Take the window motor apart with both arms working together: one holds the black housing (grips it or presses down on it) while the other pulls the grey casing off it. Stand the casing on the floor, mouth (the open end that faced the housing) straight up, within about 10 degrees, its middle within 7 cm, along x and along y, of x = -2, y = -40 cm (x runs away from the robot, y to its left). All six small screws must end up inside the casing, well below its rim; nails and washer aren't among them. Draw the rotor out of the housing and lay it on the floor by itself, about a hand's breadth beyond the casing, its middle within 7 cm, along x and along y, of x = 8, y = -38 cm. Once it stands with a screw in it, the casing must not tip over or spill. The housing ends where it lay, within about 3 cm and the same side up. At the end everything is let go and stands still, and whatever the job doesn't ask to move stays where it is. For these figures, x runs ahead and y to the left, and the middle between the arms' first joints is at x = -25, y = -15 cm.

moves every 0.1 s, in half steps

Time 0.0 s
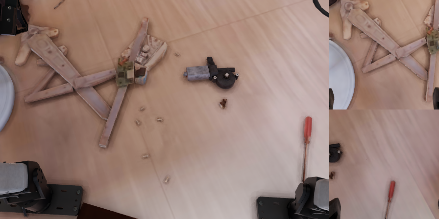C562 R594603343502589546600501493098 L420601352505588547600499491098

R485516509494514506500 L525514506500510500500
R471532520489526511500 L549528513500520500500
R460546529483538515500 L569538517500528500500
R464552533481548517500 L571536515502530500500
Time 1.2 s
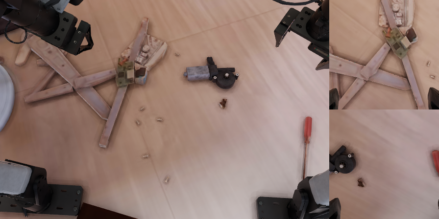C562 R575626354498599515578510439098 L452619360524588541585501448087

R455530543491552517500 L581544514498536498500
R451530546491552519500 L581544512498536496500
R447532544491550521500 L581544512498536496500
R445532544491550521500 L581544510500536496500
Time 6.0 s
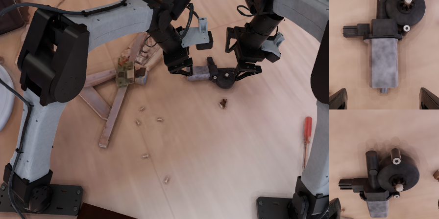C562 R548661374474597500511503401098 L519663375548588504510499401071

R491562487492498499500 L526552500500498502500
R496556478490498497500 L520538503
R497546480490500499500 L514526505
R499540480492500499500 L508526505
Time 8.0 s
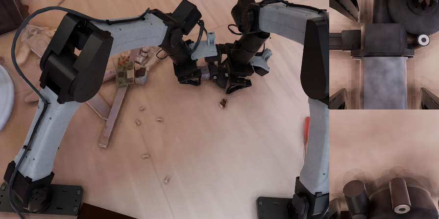C562 R545675372474597497512500401098 L525675375547588505512500401071

hold
hold
R500500498500500500460 L500500500500500498460
R500500498500500500460 L502500500500500498460
R500500498500500500460 L500502496498500500460
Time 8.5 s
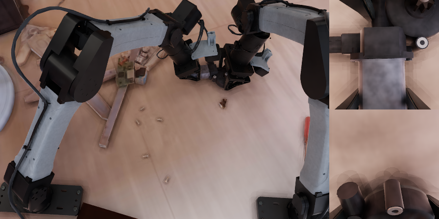C562 R545675372475597496512499401070 L525675376548588506512500401042

R500498500500500500460 L498502496498500500460
R500498500500500500460 L498502496498500500460
R500498500500500500460 L498502496498500500460
R498482500499500512490 L498480496
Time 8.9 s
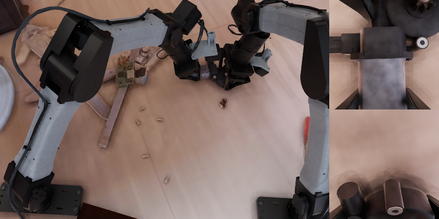C562 R545675372474597496512499401071 L525675376548588506512500401042

R498464500498500524490 L498460496
R496456502498500524490 L490452497
R493450509501500520490 L486446501
R491452517507498516490 L460450505506498498490
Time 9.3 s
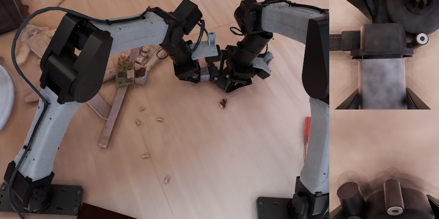C562 R545675369471595491511494401071 L525674373547588501511496401042

R490454523511498515490 L436452505508498497490
R492456527513498513490 L420454506510498497490
R492456529513500513490 L427452511512500495490
R492456529513500513490 L442452508512502493490
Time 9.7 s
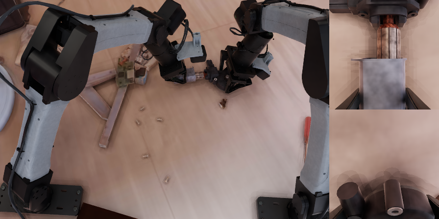C562 R545674369470595490512493401071 L513673372545589502514495401042

R492456529513500513490 L456454503512504493490
R492458527513500511490 L462460501508504493490
R493464521511498509490 L466466498508504493490
R493468515509500507490 L472468498506504494490
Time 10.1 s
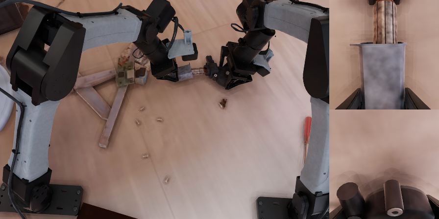C562 R545672371467594492512496401071 L508671373546589504514497401042

R495474510506500506490 L476468498506504496490
R496480506506500504490 L478468498506504496490
R494482504 L474470496506504496490
R494486502 L472472496506504496490
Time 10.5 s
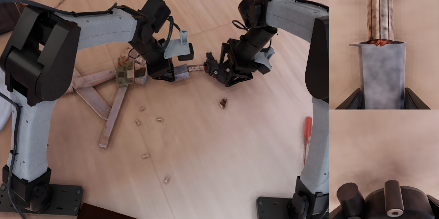C562 R544669372464593495512499401071 L506671372546589503513497401042

R498492500 L478472498506504496490
R504510498 L486468501506502496490
R508520493496500494490 L490468501506502496490
R508520493496500494490 L490468501506502496490
R507520491494500494490 L490468503506502496490
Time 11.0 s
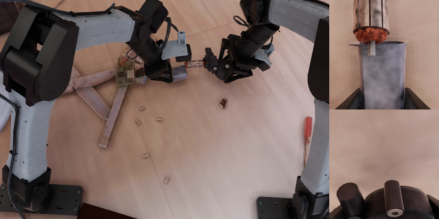C562 R543667373463593497512501401071 L504671372545589503512497401042

R507520491494500494490 L490468503506502496490
R506518494496500494490 L492468503506502494490
R504518496 L498472502506502494490
R502516494 L502484500
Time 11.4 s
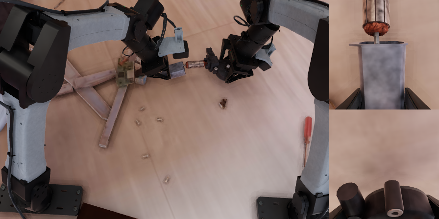C562 R544667373464593497512501401071 L503668373547588505512499401042

R502516494 L504496498
R502514494 L502502498
R500510496
R500506496
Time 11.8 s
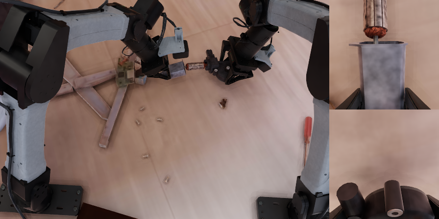C562 R544669373465594496512500401071 L503667372548588505511499401042

R500504498
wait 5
R506502498
R512502499
R514500501
R520498503
